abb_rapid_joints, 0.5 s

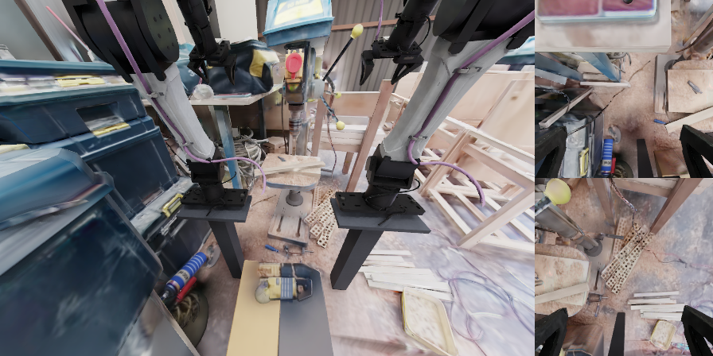R joints -12 75 90 -78 -7 -11, 281 -271 334, 45 3 -89, 1 -100 -2, 90. L joints 4 71 92 -80 1 11, 267 246 363, 52 2 -86, -11 -99 -9, 90. Camera -324 14 376, 81 12 -58, 11 -99 -6
T_ROB_R: MoveAbsJ [-12.2,75.4,89.7,-78.0,-7.0,-11.0], vmax, fine, tool0;
T_ROB_R: g_MoveTo 89.6;
T_ROB_L: MoveAbsJ [3.9,70.9,91.8,-79.7,1.1,11.3], vmax, fine, tool0;
T_ROB_L: g_MoveTo 89.6;

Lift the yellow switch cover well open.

T_ROB_L: MoveAbsJ [-24.8,58.2,96.2,-84.7,-24.5,9.2], vmax, fine, tool0;
T_ROB_L: g_MoveTo 81.6;
